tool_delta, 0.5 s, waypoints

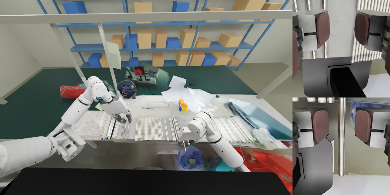R 307 897 295, 0 100 0, 100 0 -3, 37. L -174 767 444, 26 97 1, 97 -26 2, 43. Base. Camera 886, -1 73 69, 100 1 0

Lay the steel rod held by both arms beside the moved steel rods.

R499499498500500500510 L500500500500500500506 B500500500
